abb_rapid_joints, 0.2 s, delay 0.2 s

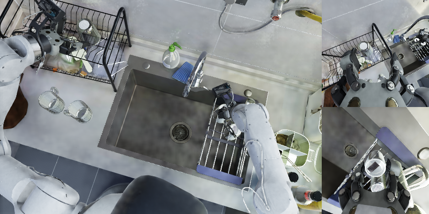R joints 8 -80 -40 -48 18 -18 37, 588 -67 19, 24 32 -92, 80 -60 -1, 60. L joints 82 -21 -129 -106 6 -7 -75, 450 469 404, 81 -18 -56, -22 -98 0, 88. Camera 185 19 1173, 23 13 -96, 49 -87 0
T_ROB_R: MoveAbsJ [8.3,-80.3,-40.2,-47.9,17.9,-18.0,36.7], vmax, fine, tool0;
T_ROB_R: g_MoveTo 59.8;
T_ROB_L: MoveAbsJ [82.1,-20.5,-129.4,-106.0,5.9,-7.0,-74.7], vmax, fine, tool0;
T_ROB_L: g_MoveTo 87.7;

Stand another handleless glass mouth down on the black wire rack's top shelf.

T_ROB_R: MoveAbsJ [22.2,-72.5,-38.1,-65.1,21.4,-12.7,42.7], vmax, fine, tool0;
T_ROB_R: g_MoveTo 19.4;
T_ROB_L: g_MoveTo 88.5;
